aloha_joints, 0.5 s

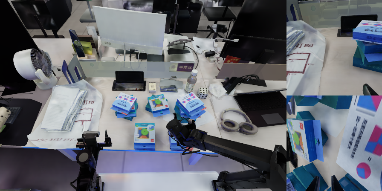R joints 53 77 47 -20 31 121, 285 -87 130, 73 11 -68, -67 -11 -74, 14. L joints 4 1 1 -6 0 5, 244 313 142, 99 5 -15, 4 -100 -7, 88. Camera -99 62 858, 63 1 -77, -1 -100 -2
[0.064, 0.024, 0.010, -0.100, 0.003, 0.080, 1.00, 0.917, 1.349, 0.829, -0.352, 0.547, 2.109, 0.16]

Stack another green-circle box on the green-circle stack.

[0.064, 0.024, 0.010, -0.100, 0.003, 0.080, 1.00, 0.819, 1.610, 1.099, -0.434, 0.430, 2.027, 0.17]
